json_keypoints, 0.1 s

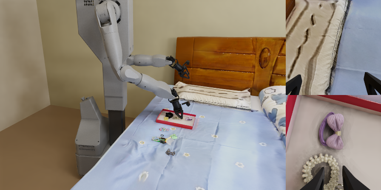R 542 -58 35, 39 2 -92, 5 -100 0, 26. L 597 287 286, 77 7 -63, -3 -99 -15, 89. Base. Camera 464 -1918 893, -12 93 -34, 99 12 0
{"right": {"points": [495.3, -59.8, 145.5, 540.4, -34.9, 34.7, 542.9, -80.9, 35.0]}, "left": {"points": [504.5, 278.0, 361.7, 595.9, 233.1, 278.1, 598.9, 340.5, 294.4]}, "base": [0.0, 0.0, 0.000]}

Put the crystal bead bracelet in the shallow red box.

{"right": {"points": [495.3, -59.6, 145.5, 540.4, -33.7, 34.7, 542.9, -82.1, 35.0]}, "left": {"points": [504.5, 278.0, 361.8, 595.8, 233.1, 278.2, 598.9, 340.5, 294.5]}, "base": [0.0, 0.0, -0.001]}
